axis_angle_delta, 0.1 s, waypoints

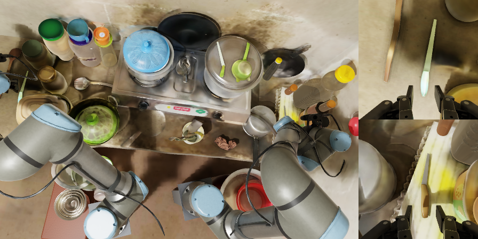R 220 -718 80, 39 -7 -92, -6 -100 5, 42. L 635 535 77, 0 -1 -100, -12 -99 1, 38. Camera 76 9 1203, 25 -16 -96, -21 -97 11

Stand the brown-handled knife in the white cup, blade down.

right position: 0.9 0.1 -2.4; rotation: -0.72 0.51 0.47 1.9; gripper: 4.2
left position: 0.0 0.0 0.1; rotation: 0.65 -0.75 0.16 0.1
